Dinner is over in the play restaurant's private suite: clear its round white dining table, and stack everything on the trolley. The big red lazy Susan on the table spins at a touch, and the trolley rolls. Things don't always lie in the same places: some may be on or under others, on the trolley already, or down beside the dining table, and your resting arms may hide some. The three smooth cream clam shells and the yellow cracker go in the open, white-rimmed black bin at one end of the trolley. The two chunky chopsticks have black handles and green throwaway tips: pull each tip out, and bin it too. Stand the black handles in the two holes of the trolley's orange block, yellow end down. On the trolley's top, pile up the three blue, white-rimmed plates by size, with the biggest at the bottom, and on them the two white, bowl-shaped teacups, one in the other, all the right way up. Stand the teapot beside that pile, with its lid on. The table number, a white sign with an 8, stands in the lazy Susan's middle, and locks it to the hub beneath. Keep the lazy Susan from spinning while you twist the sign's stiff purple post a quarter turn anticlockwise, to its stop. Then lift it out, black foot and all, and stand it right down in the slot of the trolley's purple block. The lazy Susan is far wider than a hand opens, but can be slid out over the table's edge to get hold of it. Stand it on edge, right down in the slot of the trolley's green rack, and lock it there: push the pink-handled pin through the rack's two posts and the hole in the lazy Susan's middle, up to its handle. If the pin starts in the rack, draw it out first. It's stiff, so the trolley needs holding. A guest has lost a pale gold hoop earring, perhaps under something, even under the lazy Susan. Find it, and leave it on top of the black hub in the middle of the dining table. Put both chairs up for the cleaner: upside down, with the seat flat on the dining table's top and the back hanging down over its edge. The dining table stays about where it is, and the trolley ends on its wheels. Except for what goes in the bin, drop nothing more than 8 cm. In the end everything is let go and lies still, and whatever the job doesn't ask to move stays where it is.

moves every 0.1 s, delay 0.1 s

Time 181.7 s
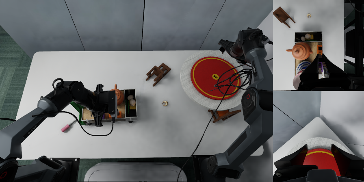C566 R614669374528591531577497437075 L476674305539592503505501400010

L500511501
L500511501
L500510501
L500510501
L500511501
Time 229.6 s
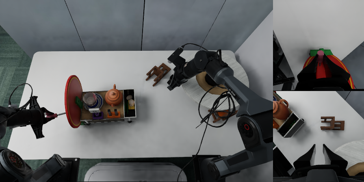C566 R535673336468594512559510580022 L411683303530591529477478595016

R426505458508469510500 L496491537510515502490
R429506455509470510500 L506494525507510501490
R434507450508471510500 L507495513504506501490
R437509447508472510500 L504496508503503501490
R448509450507475509500 L500496506502502501490
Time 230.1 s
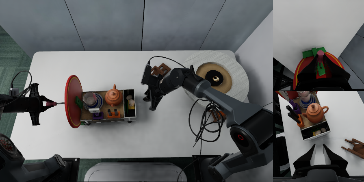C566 R509677316453588503519507598022 L410681314535588532493468595016

R457508454507479507500 L499496505
R469507464505484505500 L499496505
R476506472504488504500 L500496505
R486503484502493503500 L500496504
R492500492501497502500 L500497502
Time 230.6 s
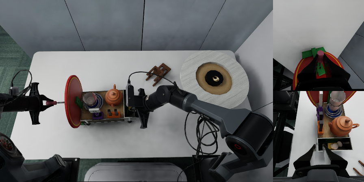C566 R496681300447585497493500600022 L410681315535588533494467594016

R495499496 L500498501
R496499497
R496499497
R497498497
R497498498
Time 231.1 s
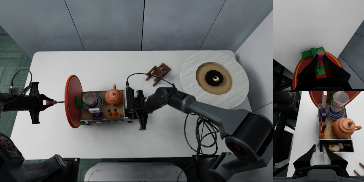C566 R495682299447585497491499600022 L410680315535588533494467594017

R498499499
hold
hold
hold
hold
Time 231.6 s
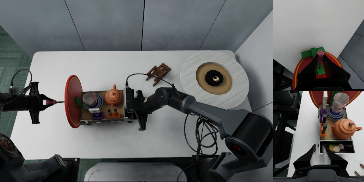C566 R495681299446584496491499600022 L410680315535588533494467594017

R499508501 L502500500
R498516501 L504500500
R499517501 L506500499
R500513500 L507501499500500500490
R500513500 L505502498
R501517501 L504503497
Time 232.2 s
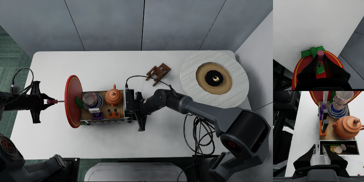C566 R494686299446584496491499600022 L411679316535588534497465594017

R501518501 L502503497
R501516501 L501504497
R501511501 L501504497
R502508501 L501504497
R502505501 L501503498
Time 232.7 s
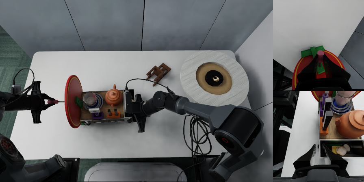C566 R494692299446584496491499600022 L412679316535588533497466594017

R502503501 L501502498
R502501501
R502501501
R502501501
hold
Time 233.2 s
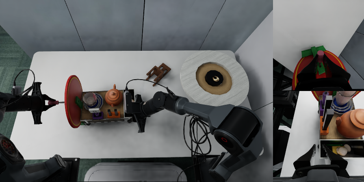C566 R494692299446584496491499600022 L412680315535588533496466594017

R501501500500501500477
R501501500500501500477
R500500500500501500491
hold
hold
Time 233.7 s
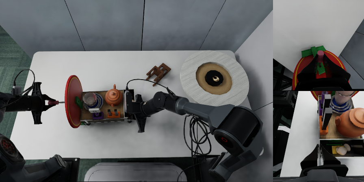C566 R494692299446584497492498600003 L412680315535588533496466594017

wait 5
L501500501
L502500501
L504500501
L506500501
L506500501
L506500501
L507500500
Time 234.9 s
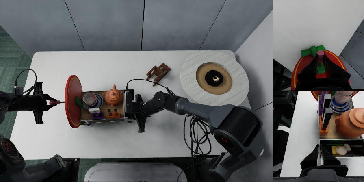C566 R494692299446584497492498600003 L414680315535588533496466594017

L509500500
L508500501
L509500501
L510501500
L510501500
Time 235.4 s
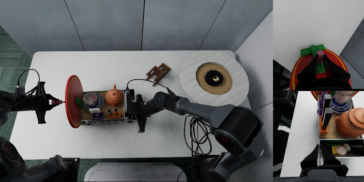C566 R494692299446584497492498600003 L416680316534588534496466594017

L511500500
L513501501
L514501501
L516501500
R498500500 L517502499499500497490
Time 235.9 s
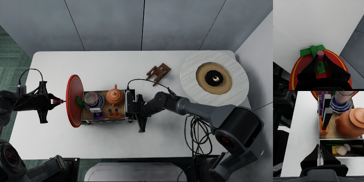C566 R495692299446584497493499600003 L418680316532588535496465593017

R497500500 L515502499
R498500500 L514501499
R498500500 L514501499
R498500500 L513501499
R498500500 L513501500
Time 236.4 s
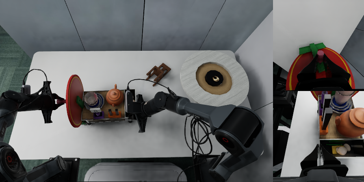C566 R495692299446584497493499600003 L422680316532588535495465593017

L514501500
L513501499
L513501499
L513501499
L513501500
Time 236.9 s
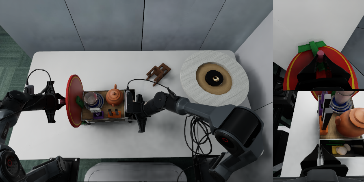C566 R495692299446584497493499600003 L425680317533588535495465593017

L510501499
L508501499
L509501499498501498490
L509501499498501497490
L508501499498501497490
